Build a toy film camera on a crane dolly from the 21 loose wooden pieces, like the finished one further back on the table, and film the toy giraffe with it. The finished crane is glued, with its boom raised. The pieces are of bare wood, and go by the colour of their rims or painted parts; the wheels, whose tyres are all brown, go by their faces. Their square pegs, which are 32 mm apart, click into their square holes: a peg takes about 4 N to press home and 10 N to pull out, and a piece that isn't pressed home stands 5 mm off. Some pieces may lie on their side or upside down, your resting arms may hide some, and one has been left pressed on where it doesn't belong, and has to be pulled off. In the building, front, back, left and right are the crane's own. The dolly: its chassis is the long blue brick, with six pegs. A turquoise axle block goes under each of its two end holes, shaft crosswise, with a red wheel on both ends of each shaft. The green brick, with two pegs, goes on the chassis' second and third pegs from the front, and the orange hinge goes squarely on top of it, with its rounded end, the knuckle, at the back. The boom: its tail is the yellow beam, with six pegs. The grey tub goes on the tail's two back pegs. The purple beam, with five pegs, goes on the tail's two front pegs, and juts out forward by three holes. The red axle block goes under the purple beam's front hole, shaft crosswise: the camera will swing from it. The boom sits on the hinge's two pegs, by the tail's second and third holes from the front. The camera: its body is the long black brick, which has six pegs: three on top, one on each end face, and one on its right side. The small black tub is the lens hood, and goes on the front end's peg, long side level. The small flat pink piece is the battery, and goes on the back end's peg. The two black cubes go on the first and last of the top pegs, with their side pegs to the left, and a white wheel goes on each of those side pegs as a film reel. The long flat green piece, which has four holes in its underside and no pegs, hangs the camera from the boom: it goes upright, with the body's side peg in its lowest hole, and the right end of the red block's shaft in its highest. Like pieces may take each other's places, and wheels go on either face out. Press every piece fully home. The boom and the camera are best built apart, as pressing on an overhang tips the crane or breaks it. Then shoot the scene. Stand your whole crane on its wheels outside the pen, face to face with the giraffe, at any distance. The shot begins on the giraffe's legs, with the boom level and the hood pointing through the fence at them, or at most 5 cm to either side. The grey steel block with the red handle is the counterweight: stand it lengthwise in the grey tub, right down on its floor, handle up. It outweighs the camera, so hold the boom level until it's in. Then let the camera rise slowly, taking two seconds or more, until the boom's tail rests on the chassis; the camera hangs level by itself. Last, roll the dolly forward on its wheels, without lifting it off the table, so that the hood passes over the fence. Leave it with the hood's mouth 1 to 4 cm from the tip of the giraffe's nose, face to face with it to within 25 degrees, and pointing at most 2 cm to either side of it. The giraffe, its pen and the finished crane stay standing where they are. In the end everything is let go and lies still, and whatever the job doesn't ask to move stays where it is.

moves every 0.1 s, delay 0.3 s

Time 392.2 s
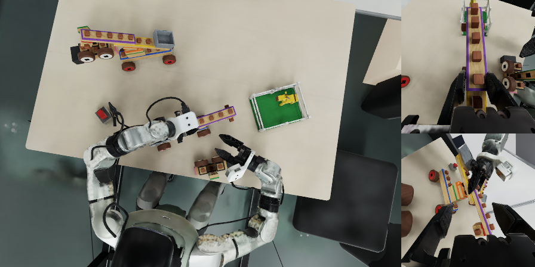C586 R513689258415521549511417555071e547685193 L497695273566571523532500405031e430668246

hold
L498507499500500502490
L495516498498500504490
L492523496498500506490
L489529494497500508490
L489528493497500508490
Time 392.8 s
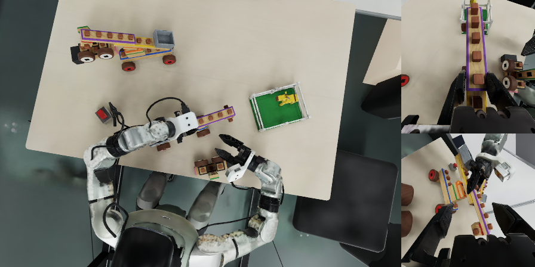C586 R513689258415521549511417555071e547685193 L497696273566571523532501405031e430668246

L490523494494500507490
L491522495492500507490
L490522495493500507490
L491522494495500507490
L496507497499500503490
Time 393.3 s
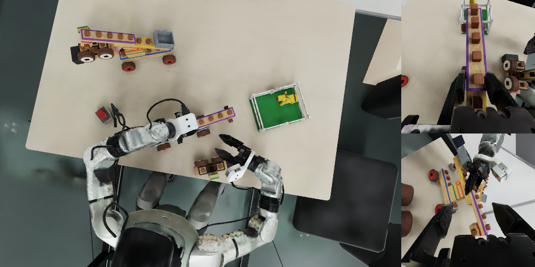C586 R513689258415521549511417555071e547685193 L497697273567571523532501405031e429669246

L502493500501500499490
L501495500
L501497500
L501498500
L501498500
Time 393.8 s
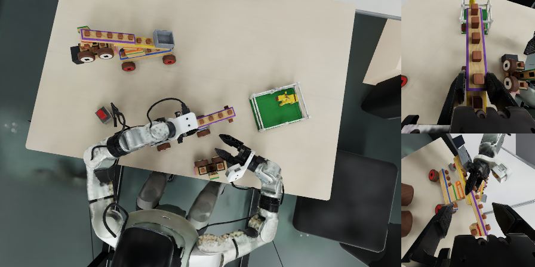C586 R513689258415521549511417555071e547685193 L497697272566571523532501405031e430669246

hold
L501498500
L501498500
hold
hold
hold
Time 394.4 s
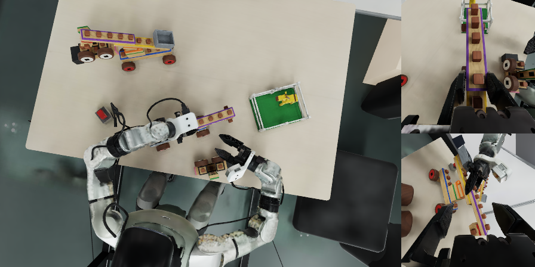C586 R513689258415521549511417555071e547685193 L497697272566571523532501405031e430669246

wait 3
R500499500500500500480 L501499500501500500521
R500500500500500500480 L501499500501500500521
R500500500500500500488 L500499500500500500518
L498504499
L498505499
L498504500
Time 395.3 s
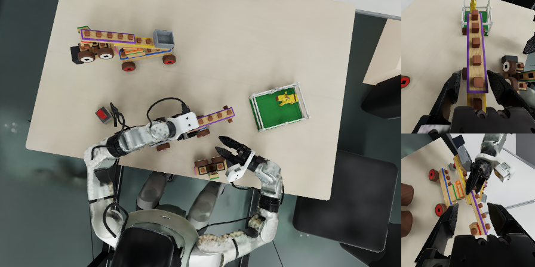C586 R513689258415521549511417555052e547685193 L498695273567570524533502405051e430668246

L499504499
R500489492498504507500 L491495497
R500477483497509513500 L484486494
R498473474497511518500 L497475497
R495473471498510519500 L516469501
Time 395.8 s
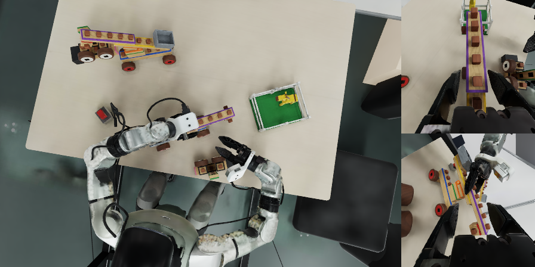C586 R513689257416521550512418556052e548684189 L497696273566571524533502406051e431667246

R495478468499510520500 L530480508
R496481467500511520500 L530495514
R496484465500511519500 L519502512
R496485464501511518500 L507501509
R497490466501511518500e480501457 L499500505
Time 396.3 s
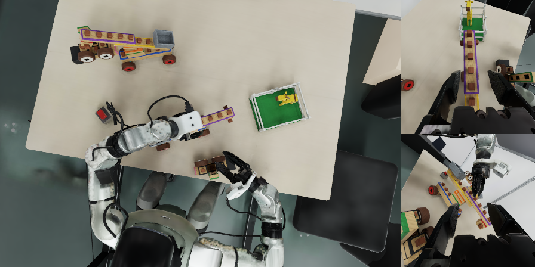C586 R513684243423505564544431558052e549679170 L503687272567571521530500405051e435662246

R497495468502511518500e475509460 L500499503
R497506471500510517500 L500499502
R496514473497510516500 L500499502
R496522477496510517500 L501498501
R496528479495510518500
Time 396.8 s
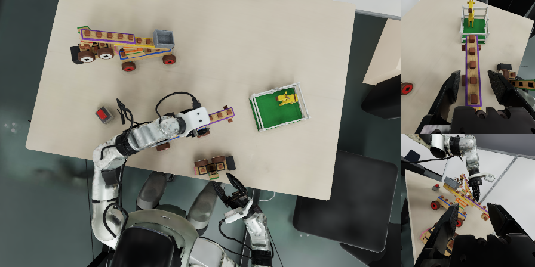C586 R514682229439486578572450548052e541678152 L505688275566572523532500405051e439661246

R497535483495510519500
R497540485493510519500
R495530490495506512500
R493527491495504510500
R494525492496504510500
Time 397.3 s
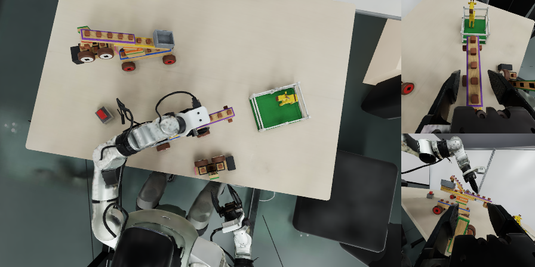C586 R515693222459475588590474534052e529685144 L505687275566571523532501405051e439661246

R495526492495505511500
R495522493496503509500
R494518495496503508500
R494515497497503508500
R495513498497503507500
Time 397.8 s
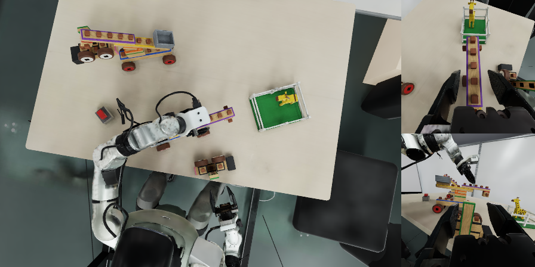C586 R514702220470474592595487528052e523692144 L505687275566571523532501405051e439661246

R495512499497502506500
R495511499497502506500
R495511499497502507500
R495511498497502506500
R495508497497501505500
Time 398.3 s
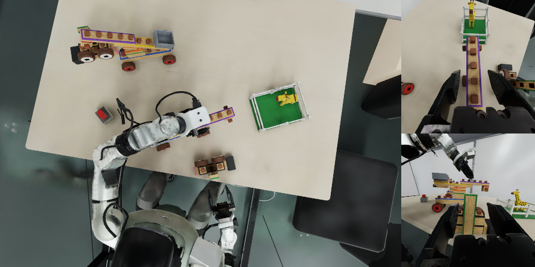C586 R513707221475473593597494524052e520695145 L505687275566571523532501405051e439661246

R495505496498500503500
R495503497498500503500
R496503497
R495502497
R495502497
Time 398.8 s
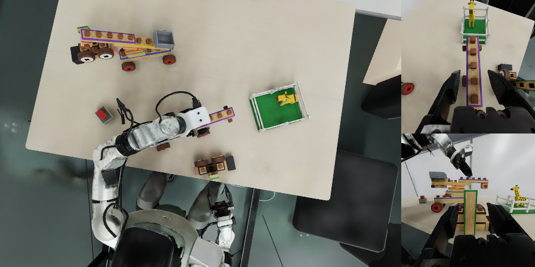C586 R513709221478474594598498522052e518696145 L505687275566571523532501405051e439661246

R496501497
R497501498
R498501499
hold
hold
hold
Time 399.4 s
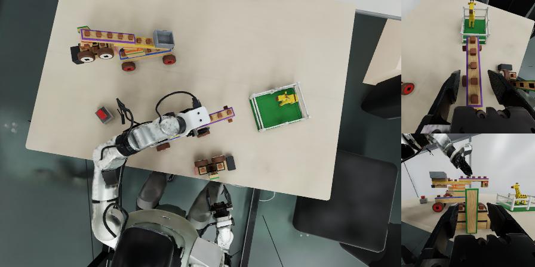C586 R513709221479475594598501522052e518696145 L505687275566571523532501405051e440661246

R499496508501499499500 L505507502
R498494514 L509512503
R497493518 L511514504
R498494515 L508514505
R499496511 L504510504
R499497509 L503509503
R498498509 L504509503
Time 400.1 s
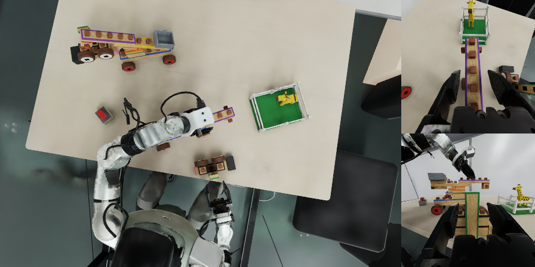C586 R512707225479474594597501522052e518697146 L509690276566571523532501405051e442662246

R498497509 L505510502
R498497509 L504509503
R498497509 L504509503
R499497508 L504508502
R499498505 L502506501
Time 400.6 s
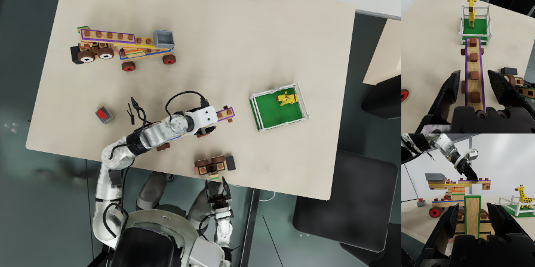C586 R511706229478474594597501523052e519698147 L511693277566571523532501405051e444663246

R500499503 L499504501
L499504500
L499504500
L499502501
hold
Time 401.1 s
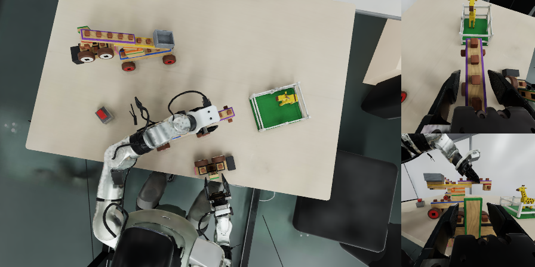C586 R511706230478474594597501523052e519699148 L512695277566571523532501405051e446664246

hold
hold
hold
hold
R500500500500499500460 L500500500500501500460
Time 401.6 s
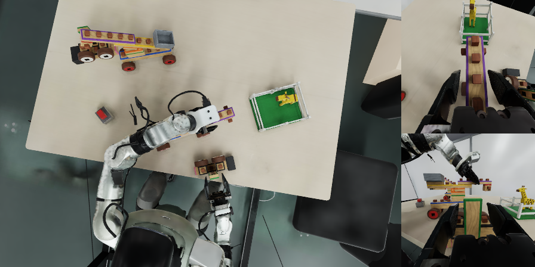C586 R511706231478474594597500523052e519699148 L512695277566571523532501405051e446664246

R500500500500499500460 L500500500500501500460
R500500499500499500462 L500500500500500500463
R500500499500500500469 L500500500500500500470
R500500499500500500469 L500500499500500500470
R500500499500500500469 L500500499500500500470
R502489502
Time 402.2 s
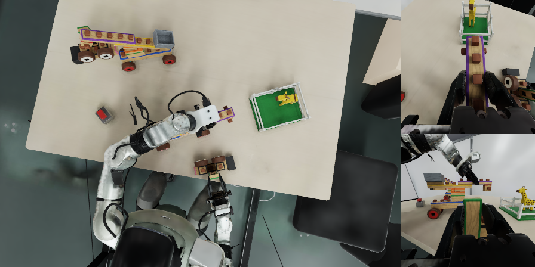C586 R511706231477474594597500523031e520699148 L512695277566571523532500405031e446664246

R505478505
R514476516501498501490
R523478525503498502490
R524487525502499502490
R526493525501499501490
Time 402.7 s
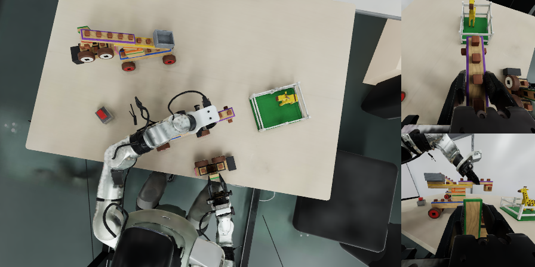C586 R512702232475476594597499525031e523698149 L512695277566571523532501405031e446664246

R529498528500499501490
R530497529501499500490
R529498530501499501490
R528498532501499501490
R527498531501499501490
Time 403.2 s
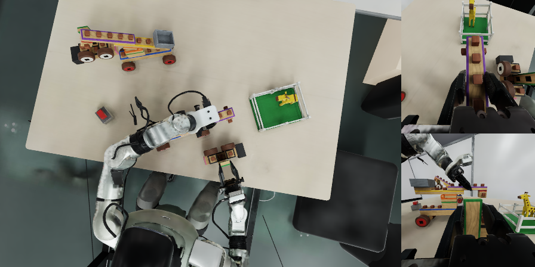C586 R522700245471475592595499530031e532699159 L512695277566571523532501405031e446664246

R519498533
R512497534501500500490
R506496532
R504497524
R500496519
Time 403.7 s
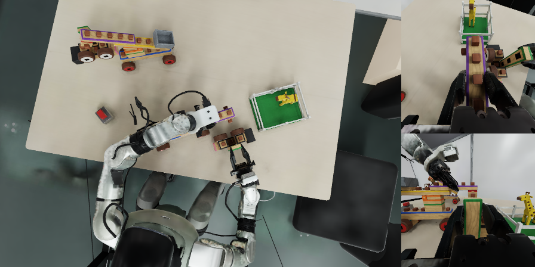C586 R529700259468475591594500533031e536702172 L512695277566571523532501405031e446664246

R497494516
R495493515
R496493513
R497492512
R498491511
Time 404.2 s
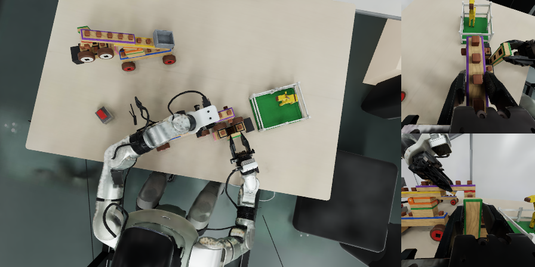C586 R528701267468476591594502534031e535703180 L512695277566571523532501405031e446664246

R498491510
R497490510503500499490
R498490509503500500490
R499490507503500500490
R500490505503501500490
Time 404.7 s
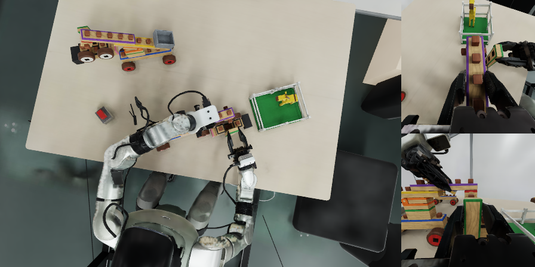C586 R526702270467476592594501534031e534704183 L512695277566571523532501405031e446664246

R501490504504501499490
R501489504504501499490
R501488503504500499490
R501487503504500499490
R501490502503500499490
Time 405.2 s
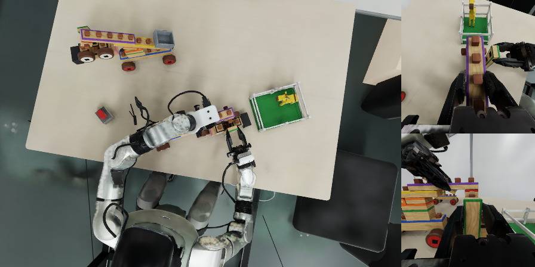C586 R526702271468477592594502534031e534704184 L512695277566571523532501405031e446664246

R501492501
R501495501
R501497500e497503501
Re496503500
hold
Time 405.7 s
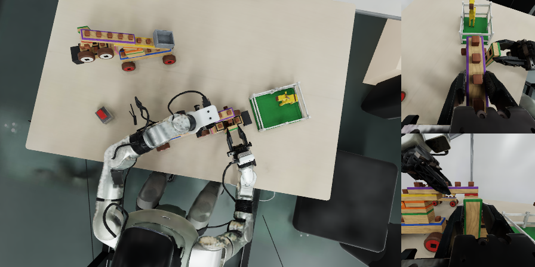C586 R526700272467475591594500534031e534704185 L512695277566571523532501405031e446664246

R499503500
R498502500
R499502500
R499502500
hold
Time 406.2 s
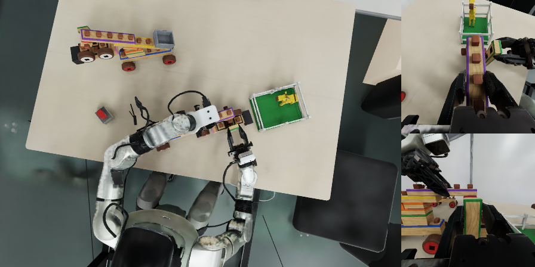C586 R526699272468474591594500533031e534705185 L512695277566571523532501405031e446664246

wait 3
R499500503
R498500505501500501490
R496500508
R497500505
R498500503
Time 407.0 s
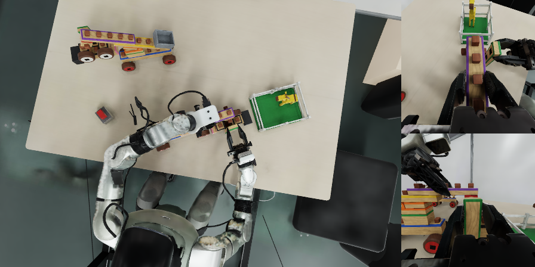C586 R526699272468474591594500534031e533705185 L512695277566571523532501405031e446664246

R499500501
R498499501
R498498500
R498498500
R498498500
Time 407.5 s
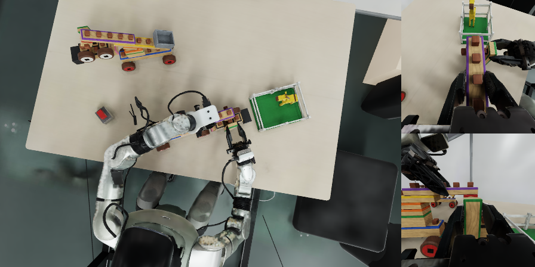C586 R525700274468474591594501533031e532705187 L512695277566571523532501405031e446664246

R499498500
R499498500
hold
hold
hold
hold
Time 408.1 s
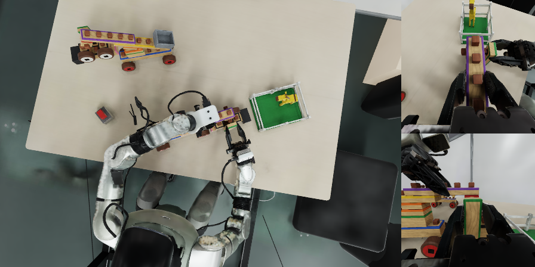C586 R525699274467473591594501534031e532705187 L512695277566571523532501405031e446664246

hold
R500500501
R500500502
R500500502
R500501502
R501503502
R500503502
R500503503
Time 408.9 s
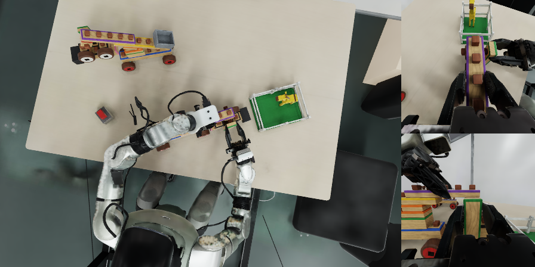C586 R524698274467472590594500534031e532705188 L512695277566571523532501405031e445664246

R499502503
R500502502
R500502501
R500502501
R500502501
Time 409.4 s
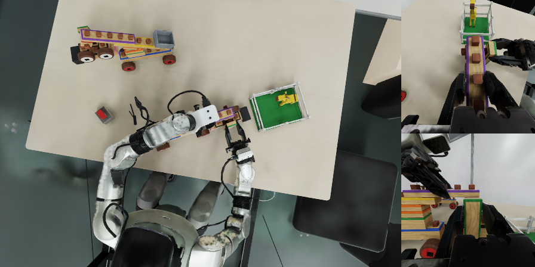C586 R524699275467473590594500534031e532705188 L512695278566571524532501405031e445664246

R500502501
R500502501
hold
hold
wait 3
R498500502 L503500494498503499490
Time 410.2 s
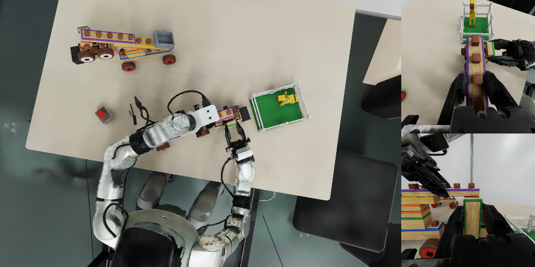C586 R524699275467474591594501534031e532705189 L512695278566571523532501405031e445664246

R497500505 L507500488496505498490
R495500507499500499490 L511500480493509497490
R494500508 L515500474491511496490
R494500506 L514500474491511496490
R494500504500498500490 L513500474493510497490
R494500504501496501490 L513500474493510497490
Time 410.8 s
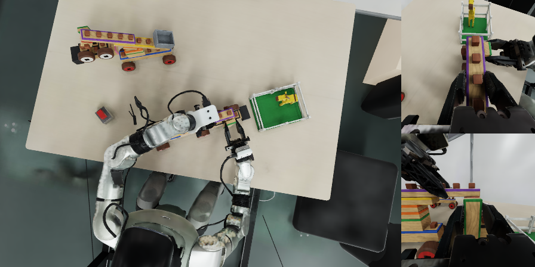C586 R524699277469474591595500533031e532705190 L512695277567571521531499405031e445664246

R494500504500497500490 L513500474493510497490
R495500503 L513500474493510497490
R496500502 L510500480495507498490
R497500501 L507500485497505499490
R497500500499499501490 L505500488498504500490
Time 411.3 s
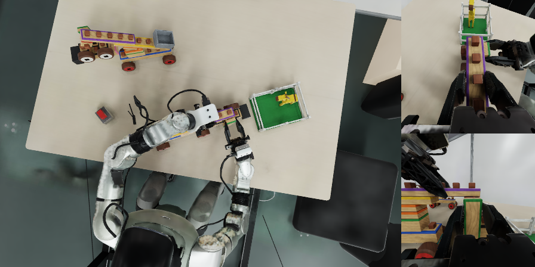C586 R524699277468473591594499533031e531705191 L512695278568571521531499405031e445664246

R497500500 L505500488498504499490
R497500500 L504500491498503499490
R498499500 L503499494499502499490
R499500500 L502500496499501500490
R499500499 L500500499500500500490
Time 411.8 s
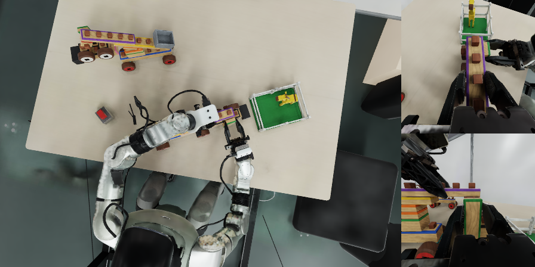C586 R524699277468473591594500533031e531705191 L512695278567571522531500405031e445664246

R500500499 L499500501501499501490
R500500499500500500490 L499500502501499501490
hold
hold
hold
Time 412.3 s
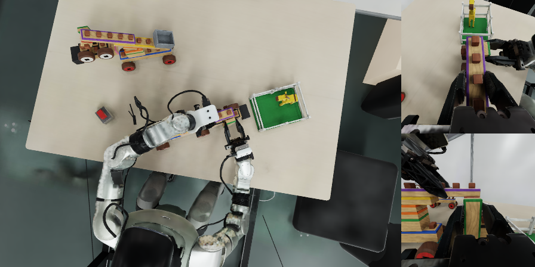C586 R524699277468474591594499534031e532705190 L512695278567571522531501405031e445664246

hold
L499500499500500500521
L499500498500500500521
L499500498500501500518
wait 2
L498500503
L498500503
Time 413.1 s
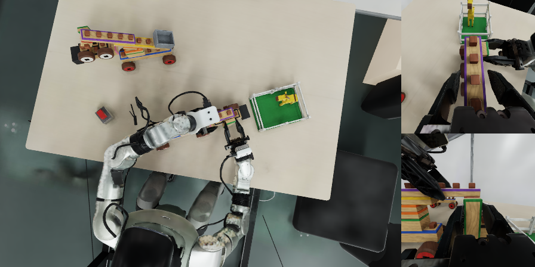C586 R524699277467474591594500534031e532705190 L512695277567571522530501405051e445664246

L499500502
hold
hold
hold
L490490497
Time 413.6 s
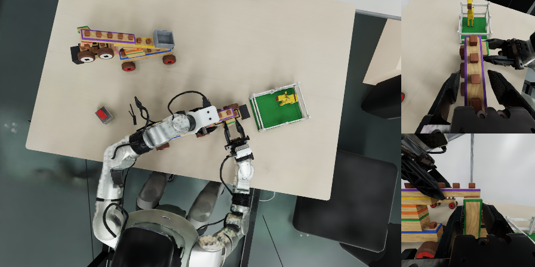C586 R524699277467474591594500534031e532705190 L512695277567571522530500405051e443664246

L480480494500499499500
L466470493502496496500
L460465492503495493500
L458472493504493492500
L462479493505493492500
L465485494505493492500
L478487496504495494500
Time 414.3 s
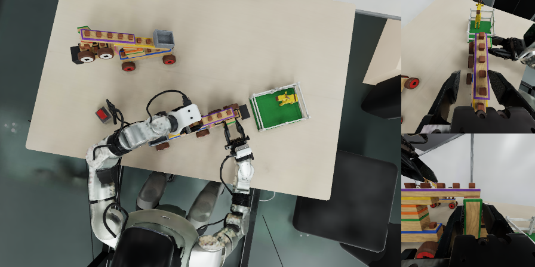C586 R524699277467474591594500534031e532705190 L496685278568566531540503408051e431664246

L478490497503494493500
L472492498503492492500
L463493500504489492500
L466490499505488491500
L466490500505487491500
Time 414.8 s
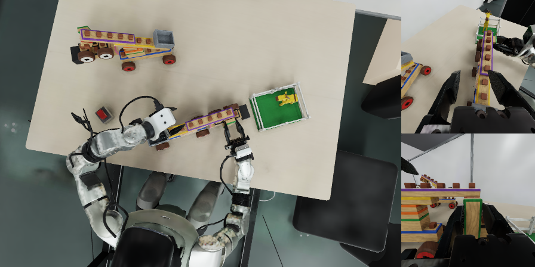C586 R524699277467474591594500534031e532705190 L481683277568559544552503415051e416667240

L470490500505488492500e476508476
L469490501506487492500e478507474
L466490502506486492500
L469489503506487494500
L471487503507486493500
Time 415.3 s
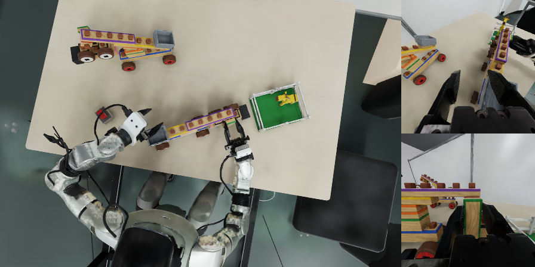C586 R524699277467474591594500534031e532705190 L465682277563550559568501427051e402670228

L467490503506483493500
L473491502505486495500
L474487503507486495500
L469495503506483496500
L461505503504478496500
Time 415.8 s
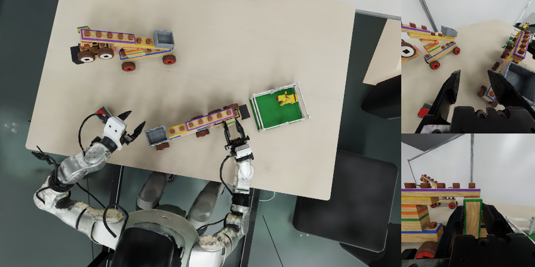C586 R524699277467474591594500534031e532705190 L450683277550544575583499445051e395674216

L461505503505477498500
L462508503504476499500
L464511502504476500500
L467516502503476500500
L469519501502476501500
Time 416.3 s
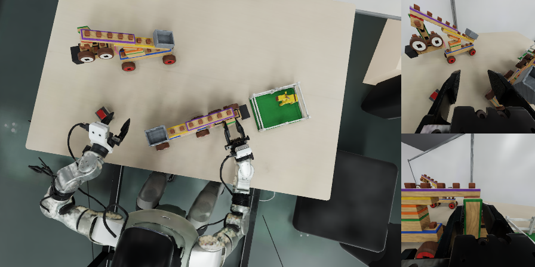C586 R524699277467474591594500534031e532705190 L436685278529537588596495471051e394683209

L473525500501477501500
L475528499501477502500
L478533499501477503500
L481535498501477504500
L484536498502477504500
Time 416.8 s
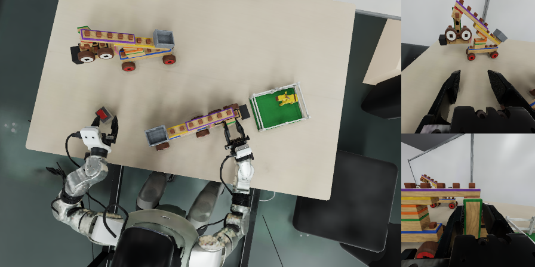C586 R524699277467474591594500534031e532705190 L424693278496533594600493506051e398693205

L484537498501477505500
L485535499501478505500
L487531499501482505500
L490526498501485505500
L494515498501491504500
